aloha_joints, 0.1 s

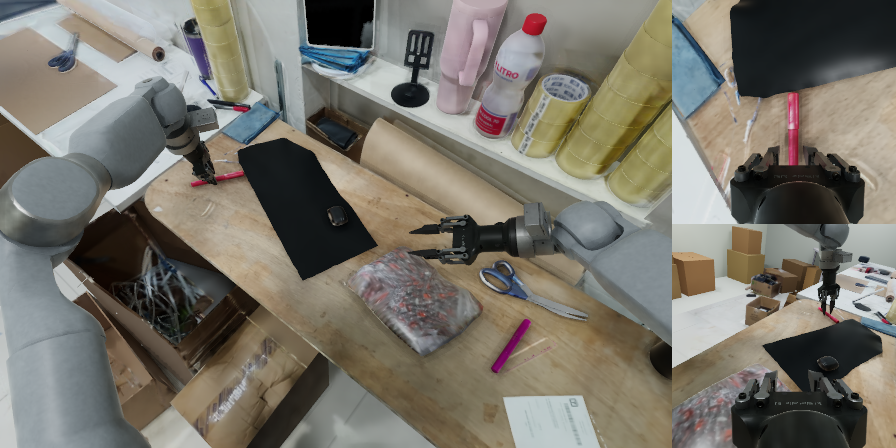R joints -139 -55 79 75 81 21 -54, 542 -14 132, -4 89 -45, 97 13 18, 40. L joints 142 47 -66 -40 -54 17 59, 669 516 15, 26 0 -97, -82 -53 -22, 32. Camera 98 15 805, 54 16 -82, 28 -96 0
[2.471, 0.824, -1.148, -0.706, -0.946, 0.296, 1.022, 0.31, -2.424, -0.964, 1.370, 1.307, 1.421, 0.370, -0.949, 0.40]

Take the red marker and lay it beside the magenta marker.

[2.478, 0.829, -1.148, -0.695, -0.946, 0.293, 1.030, 0.33, -2.424, -0.964, 1.370, 1.307, 1.421, 0.370, -0.949, 0.39]
